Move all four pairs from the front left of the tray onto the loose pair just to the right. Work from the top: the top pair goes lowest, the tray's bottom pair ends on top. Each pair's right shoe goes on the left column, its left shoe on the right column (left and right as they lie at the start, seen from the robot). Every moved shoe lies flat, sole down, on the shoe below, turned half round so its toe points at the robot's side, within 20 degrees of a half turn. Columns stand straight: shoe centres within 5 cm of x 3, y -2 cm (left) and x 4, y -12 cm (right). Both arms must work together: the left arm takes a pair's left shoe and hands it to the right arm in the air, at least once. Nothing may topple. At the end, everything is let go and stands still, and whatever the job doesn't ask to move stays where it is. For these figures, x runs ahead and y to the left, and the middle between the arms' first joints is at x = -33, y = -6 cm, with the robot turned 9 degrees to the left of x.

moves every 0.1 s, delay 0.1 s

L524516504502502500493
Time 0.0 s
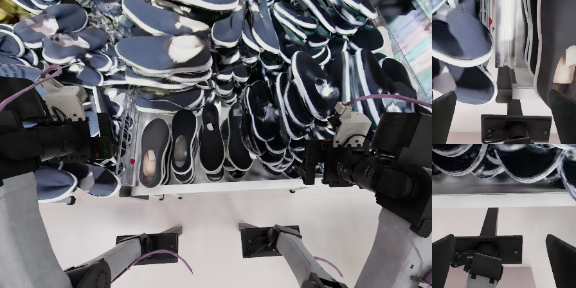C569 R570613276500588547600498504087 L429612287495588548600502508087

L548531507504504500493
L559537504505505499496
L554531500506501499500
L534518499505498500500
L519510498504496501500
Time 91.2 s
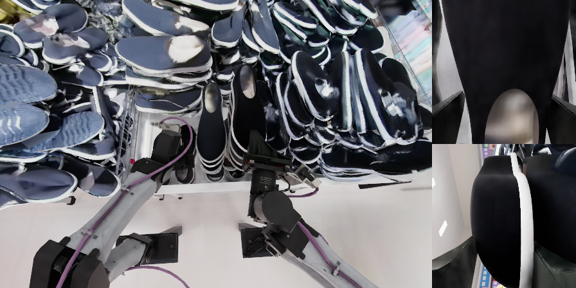C569 R530607296515500599499600501043 L475673297515585551598480504071

R498505503 L500498501
R499504503 L501498502
R500504503 L501497502
R500504503 L501498502
R500504503 L501498503
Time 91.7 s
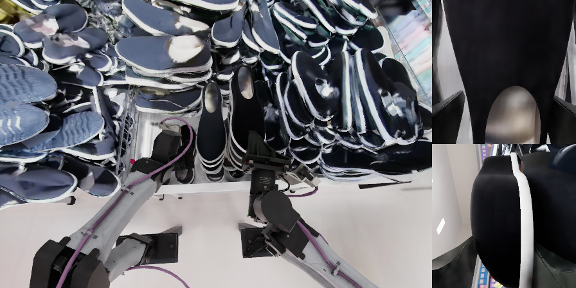C569 R530608296514500599500600500043 L475673296515585550598481504071

R500504503 L501498503
R500504503 L501498503
R501503503 L501498502
R502501502 L501498502
R502500501 L501498502
L501498502
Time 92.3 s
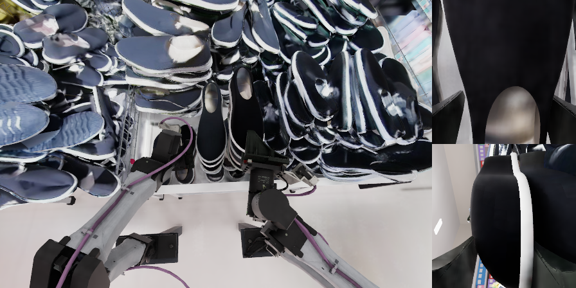C569 R529609296514501599501600499043 L475673296514586550598481504071

L501498502
L501498502
L501498501
hold
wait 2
R501499500500501500532 L501500501500501500470
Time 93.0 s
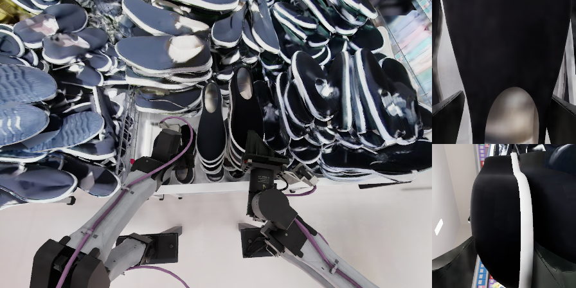C569 R529609296514501599500600499043 L475672297514586550598481504071

R501499500500501500532 L501500501500501500470
R501499500500501500522 L500501500500500500478
R500503501 L500502500500500500483
R500504501499501497500 L500502499500500500486
R500504501499501497500 L500502499500500500487
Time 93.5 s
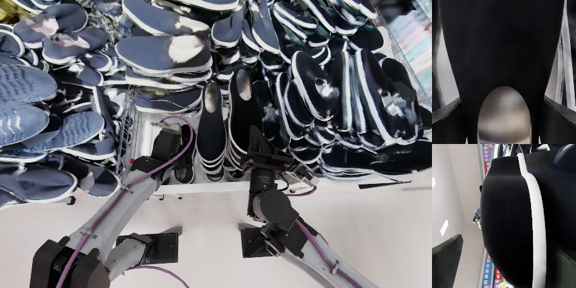C569 R529608296514500599497600500073 L475672297515585550598481504056

R500504501499501497500 L500502499500500500487
R492505495498499497500 L497491504
R484505488498497497500 L494479508
R475505479498495497500 L489471510500509506490
R471504472499494497500 L486467513502518512490
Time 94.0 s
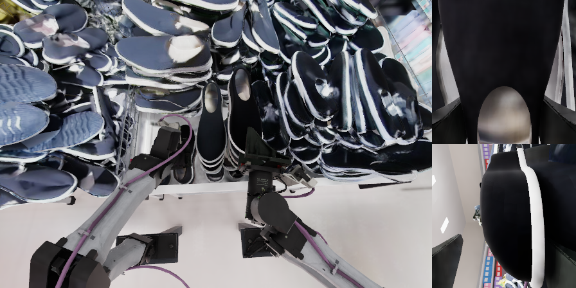C569 R526608294511500599497600500073 L474669297514587547598482505056

R471504465499494497500 L480474511505530513490
R474504461499495497500 L475483508506537513490
R484502467499494494500 L469489505504541512490
R493500475500493491500 L471487507503545510490
R501496483501489487500 L475473501504546509490
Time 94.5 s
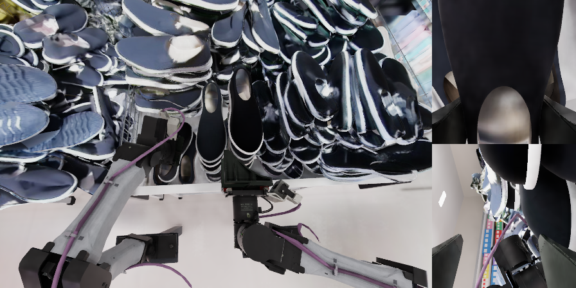C569 R513609280496501600499600499073 L464663297515590540596496472056

R504492485502485485500 L478463492505546508490
R503489487502481483500 L481445488508542507490
R500484488503477483500 L482428491513537506490
R498481488503475483500 L485414497519531503490
R495480485504473483500 L487411499521526501490
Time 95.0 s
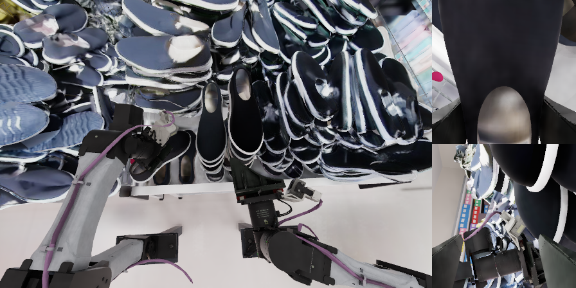C569 R519606277481503598517599500073 L454648290522594526573502431056

R493480484504471483500 L491419498522523498490
R491482484504470482500 L495427496522522495490
R489483483505468482500 L505437492524523491490
R486484481505466482500 L514443490525524489490
R484486481505464482500 L527450487526526486490
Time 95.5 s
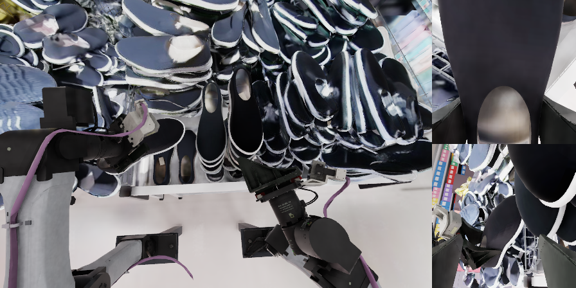C569 R523600277462509592536593506073 L448620287532586540555517418056

R481489481504463481500 L535454486527527485490
R482491481504461481500 L543461486527528483490
R484490480505460481500 L547466485527529483490
R488488479506460482500 L551476484525529483490
R490486478508460483500 L553484484522529483490
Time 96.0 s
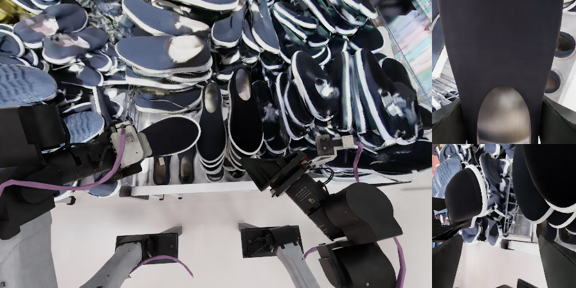C569 R524597277439524576552584515073 L459606283557564551534538414056

R493484480510461484500 L553490483520529484490
R495483482513462484500 L553493482518528485490
R496483486515464486500 L548499483515526487490
R498484491517467487500 L544503482512523488490
R497487495518472489500 L535511486507519491490
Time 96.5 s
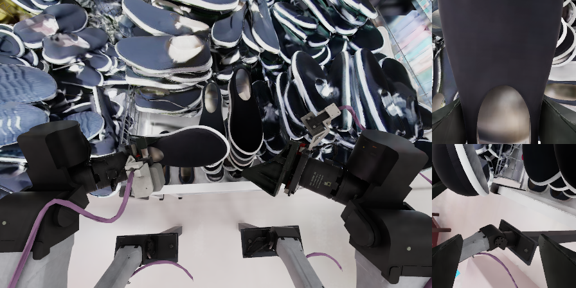C569 R523595272421541545557576532073 L475605282580542543514558419056

R496490499518476491500 L529516488503516493490
R491499501514483494500 L517524493498510497490
R486502501512488497500 L508530497494505500490
R488502499508493499500 L505521498496503500490
R493505495502496499500 L504512498498503500490
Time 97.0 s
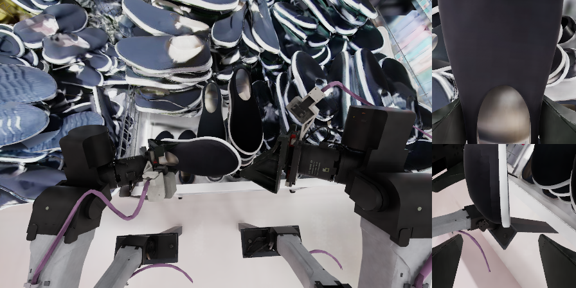C569 R521593274416543533555564554073 L482613281586539533506557418056

R497503495 L504504497
R497502495 L504502496501503499490
R497502495 L504502496501503499490
R497502495 L504502496501503499490
R497502495 L504502496501503499490
R497501495 L504502496501503499490
R497501495 L504502496
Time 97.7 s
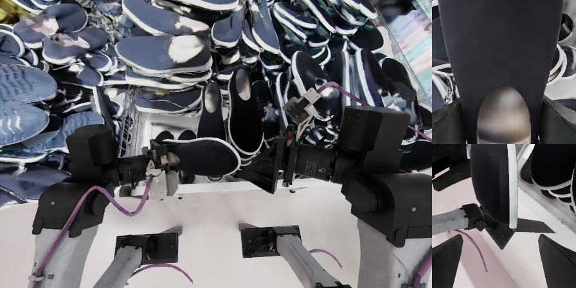C569 R520594274416544533555564554073 L482615281586540533506556417056

R498501496 L503502496
R498501496 L503500497
R498501496 L502498497
R498501497 L502497497
R498501497 L502497498
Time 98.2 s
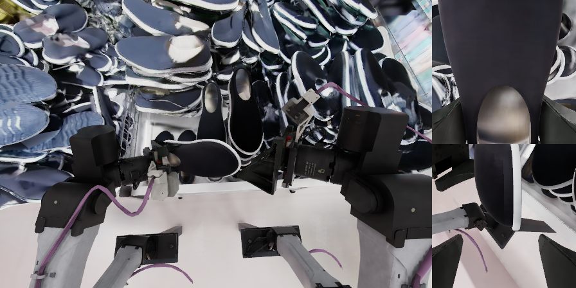C569 R520594273416544532554564555073 L482616281586540532504556417056

R498501497 L502498497
R498501497 L502498497
R498500497 L502497497
R498500497 L502497497
R498500497 L502497497
R498500497 L502497497
R499500497 L502497497
R499500498 L502497497
R499500498 L502497498
R499500498 L501497498
R499500498 L501498498
R499500498 L501498499
R499500498 L500498499
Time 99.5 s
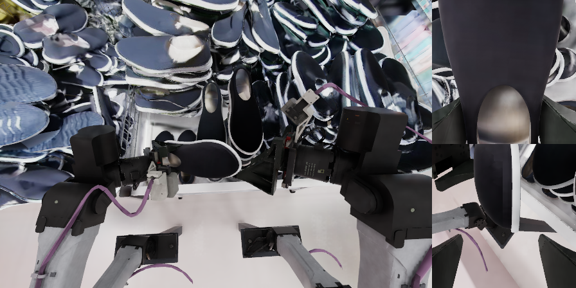C569 R520594273416544532554564555073 L483616281587539531504556417056

R487506501500500500500 L500498499
R478511504 L500498499
R479512505497503500500 L500498499
R484513506494506499500 L500498499
R486512508495507499500
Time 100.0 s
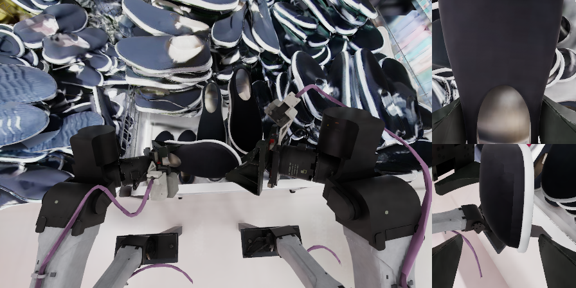C569 R513597274414542530551561561073 L483616281587539531504556417056

R488511508496506499500
R491509507496506499500
R493507507496505499500
R494505506497505499500
R494505507498504499493
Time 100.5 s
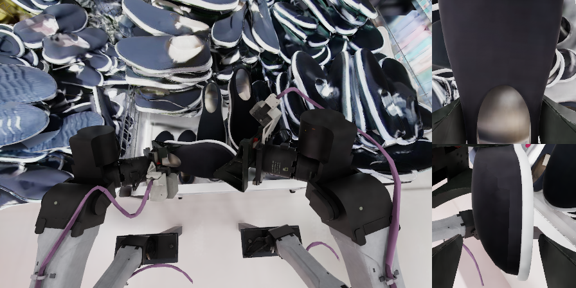C569 R507600275415543531553562558073 L483615280587539531504557418056

R494506507498504499493
R495506507498504500500
R498504506498504500460
R502502504498504499461
R502500503499503499478
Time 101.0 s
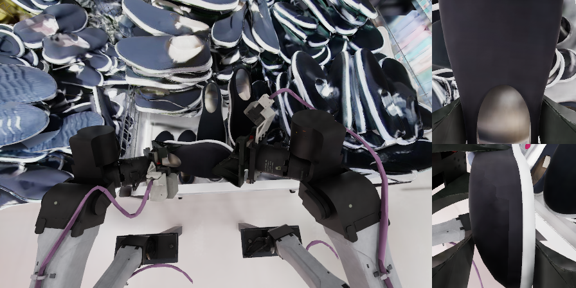C569 R505602276416544531553562557046 L483615280587539531504557418056

R502500503499503500485
R502500503499503499485
R502500503499503499486
R502500504499503499490
R502500504499503499490
R502500504
R502500504
R502500504
R502500504
R502499503
R501499503
R501499503
R501499503
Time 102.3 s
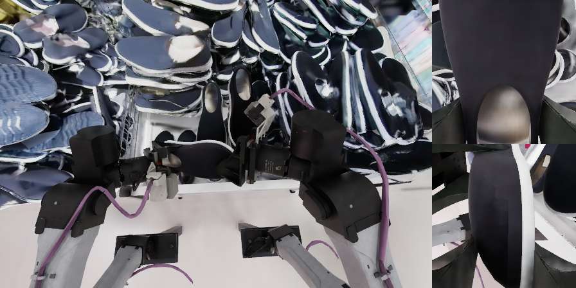C569 R505602276416544531554563557042 L483615280587539530504556418056

R501500503 L499500500500499500525
R501500503 L498499500500499500525
R500499503 L489495496500499500518
R498495501 L479493494
R498494500501498503490 L468487494
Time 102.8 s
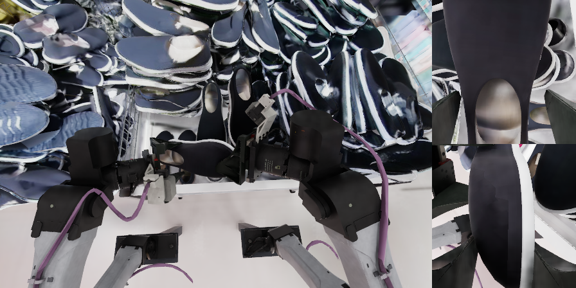C569 R506603277418547534558562554042 L481614278587539530505554416079

R497494499501498503490 L464483495505502501500
R496493499502501505490 L460488507507495498500
R495492499502504507490 L457493520511489497500
R495492499501509511490 L453503519505482494500
R495491496500512513490 L451512514497478490500
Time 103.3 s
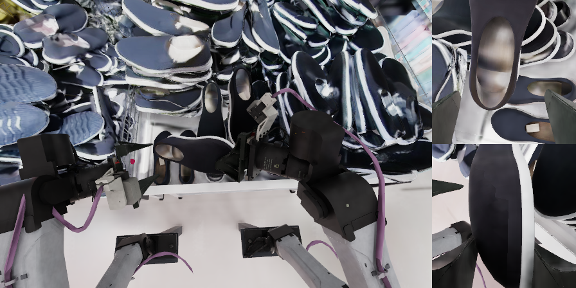C569 R506603279419544538558562552042 L465609277584536541517554417079

R495489497499516516490 L458526509490475486500
R495490499498520517490 L468536504486474483500
R495491502497523519490 L483541495480473482500
R496492505496526520490 L495544487474472479500
R498491509496530522490 L504550487468470478500
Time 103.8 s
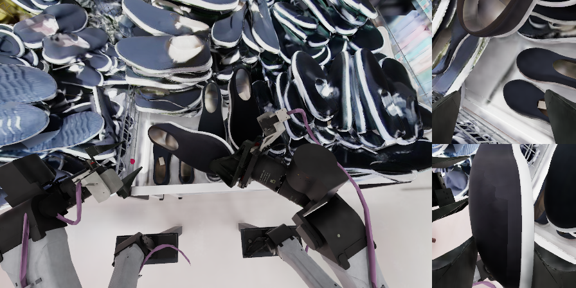C569 R503601278421527556555572543042 L450617281570527567547552429079

R501491513496532523490 L507558491463467478500
R504490516496535524490 L507563498460463480500
R507490519497537525490 L502566504459459484500
R509490520498538525490 L490567514460456491500
R513492522498539525490 L479570523460454497500
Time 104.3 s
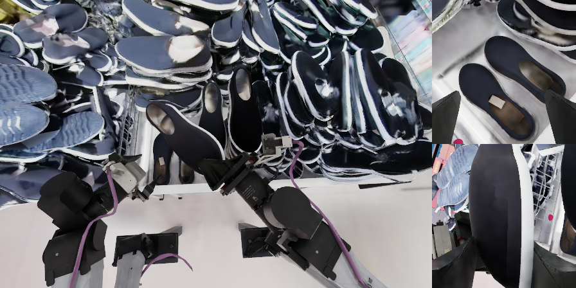C569 R498599278438510578545586525042 L459630279555537575573521435079

R515494523497538524490 L469571530462454504500
R516498523497536523490 L465571531464455509500
R515502521497533522490 L463566526469458513500
R514506518497530520490 L463558523475461515500
R513509517497526518490 L467547516482465515500
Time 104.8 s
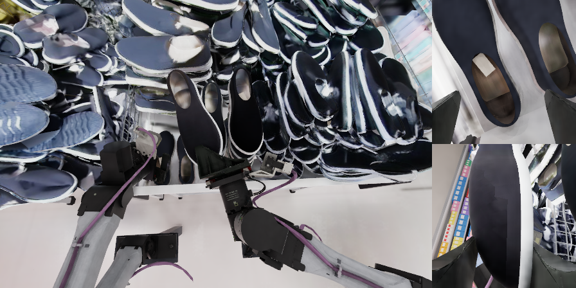C569 R498597284473497596524596510042 L455658290522575562595498468079

R513507516498522517490 L471544510484469514500
R511511516499516515490 L479532503489473508500
R509514515499511513490 L485520500494476503500
R507518511499508510490 L494499507502483500500
R504519507500506508490 L500489513506490499500
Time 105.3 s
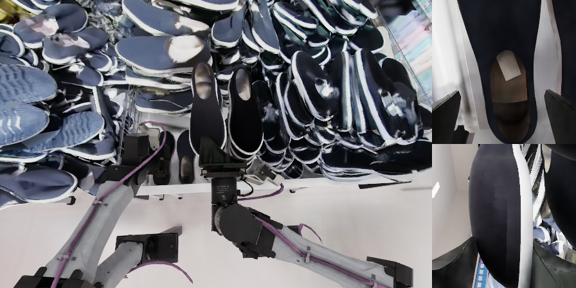C569 R501602290497496600508600504042 L450671293501586551600501496079

R502513503500504506490 L499490512505494501500
R502508502500502503490 L496492509504496502500
R502501500 L495496505502496503500
L495497504501496503500
L495497504501497503500
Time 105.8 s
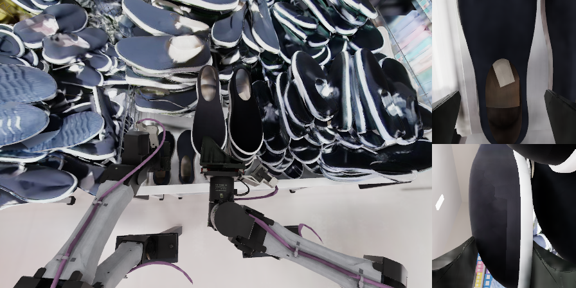C569 R501606291502497600504600503042 L451669295501585553600498500079

L495497504501497503500
L494499503501497504500
L494499502501497504500
L494499502501497503500
L494499502501497503500
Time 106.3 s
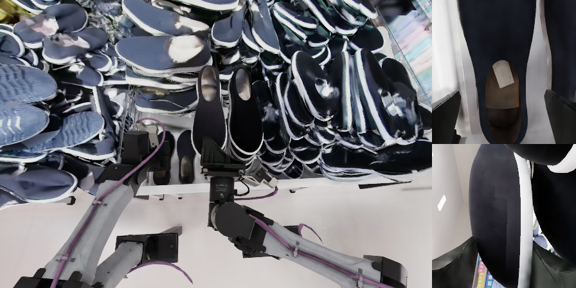C569 R502606291502497600502600503042 L451669295501584554600498501079

L494499502501497503500
L494499502501497504500
L494499502501497504500
L494499502501497503500
L495499502501497503500
L495499502501497503500
R500501504500500499490 L494510502500495504500
R500502509 L494521502499494505500
R499504510500500498490 L494535498496494505500
R495505508 L493548489491494505500
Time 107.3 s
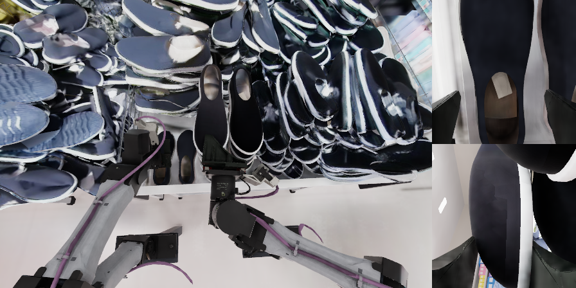C569 R503606293504496600502600504042 L452668299500581558600498502079

R492507506499498497490 L492549485489495505500
R492507504499498497490 L492535487492496505500
R494507503499498497490 L492529489493497504500
R494507503498498497490 L493527490494497504500
R494508503498499498490 L493530489493497504500
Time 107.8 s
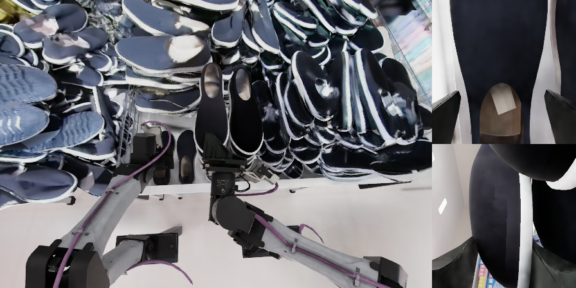C569 R503607294504496600502600504042 L451679298499584554600499504079

R495507502 L493529487493497504500
R495505502 L493526487493497504500
R495505502 L493522488494497504500
R495506501 L494516489495498503500
R495507501498499498490 L495511489495499503500
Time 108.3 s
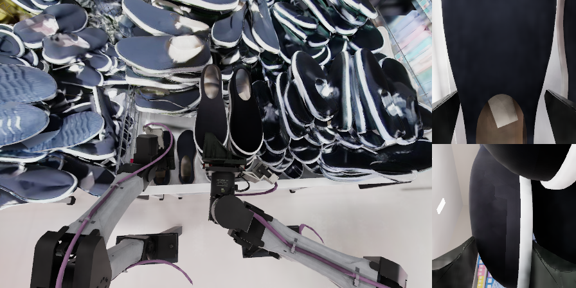C569 R503607294504497600502600503042 L451683298498585552600499504079

R494508500498499498490 L496508490495499502500
R494507500 L496507490495499502500
R495505500 L496507492496499502500
R496506501 L495505494497499502500
R496506501 L495505495498499502500
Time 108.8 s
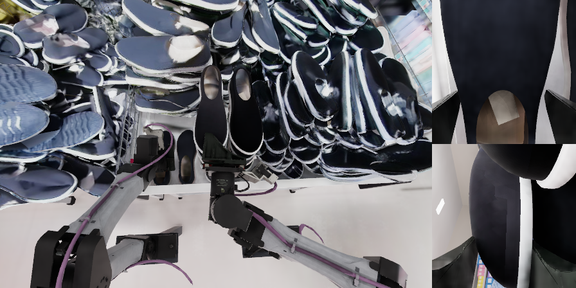C569 R502608294504498600502600502042 L451684297498586550600499504079

R496506501 L496505495498499502500
R496506501499499497490 L497505495498499502500
R496506501499499497490 L496505495498499502500
R496505501 L496505495498499502500
R496505501 L496505495498499502500
R496505501 L496505495498499502500
R496504500 L496505495498499502500
R496505500 L496505495498499502500
R496505500 L496505495498499502500
R496505501 L497505495498499502500
R496504501 L497505495
R496504501 L497505495
R496504500 L497505495
R496504500499499498540 L497505495498499502463
R496504501499499498540 L497505495498499502463
R496504501499499498528 L497505495498499502478
R496508501498500495500 L498505495498499501486
R495508501498500495500 L498505495498499501486
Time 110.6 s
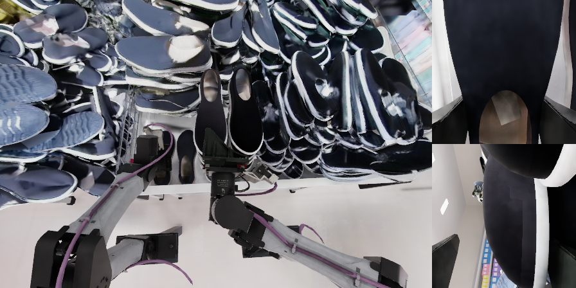C569 R502607294503497600499600503080 L451684297497586550600500505056

R496508502498500495500 L498505495498499501487
R496508502498500495500 L498505495
R490508495498498495500 L497491502499500500490
R483508489498496495500 L496476508500500499490
R475508479498492495505 L493464513498513500490
R471508473499490495505 L489457517498526500490
R469507468499489495491 L493444521501538500490
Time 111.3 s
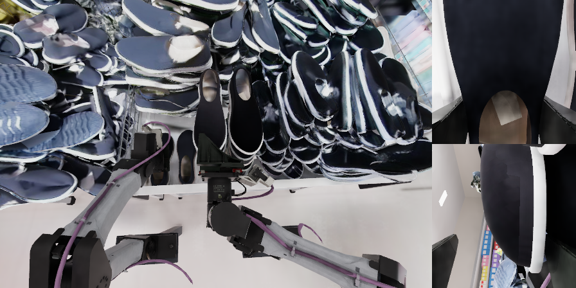C569 R497608289496498600500600502084 L449680295499591542600501501056

R470508464499489495489 L500437520502545500490
R480500468500485491493 L509424508506548500490
R491491473501480487500 L514414499510548500490
R504475479503474484500 L516405495517545501490
R507460479504467484500 L517395497524542501490
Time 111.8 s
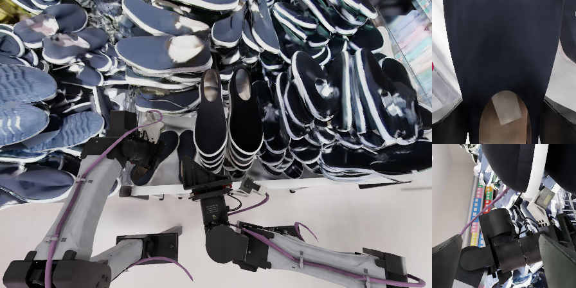C569 R491609277476501597510600501074 L449656291517594530588499453056

R509452484506464484500 L511393496529538501490
R508451485507461483500 L506395498533536500490
R506458483509459479500 L502403496535535498490
R504464480511456476500 L499409495536534497490
R504469476514455476500 L515422494537536496490
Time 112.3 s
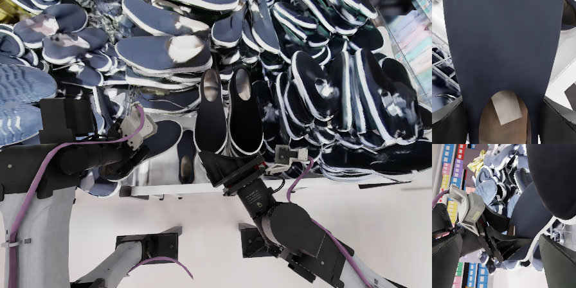C569 R503593278447510584531595509074 L448619285531583546562518424056

R504475475515454475500 L534431494538537495490
R507483477516453475500 L554441491537538494490
R513485481517453477500 L563444489536537493490
R519487483518453482500 L569453489534537492490
R523486486520454487500 L569467487529536492490
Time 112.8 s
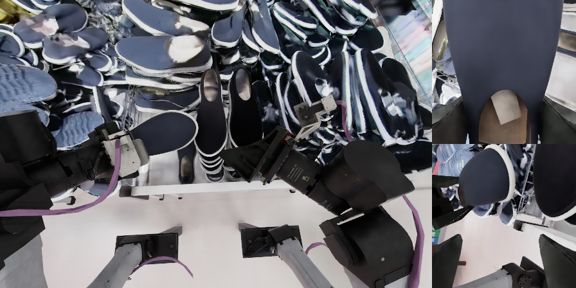C569 R513586279423526559551581530074 L460598283555558560530553421056

R520487490522458492500 L560482490522532493490
R517487496526463497500 L551492492517528494490
R503492502526474500500 L531507499507518498490
R491493505527483502500 L515518504500510501490
R489493498518490502500 L507512504499506501490
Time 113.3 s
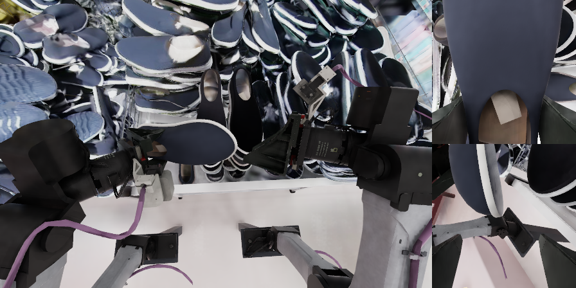C569 R521586280410531529542572555074 L477596283575543550508569429056

R492498491504494502500 L506504503501505500490
R496499493501496501500 L505497500502504499490
R496500495500496501500 L505494498503504498490
R497500496500496501500 L505494498503504498490
R497500496500497501500 L505494498502504498490
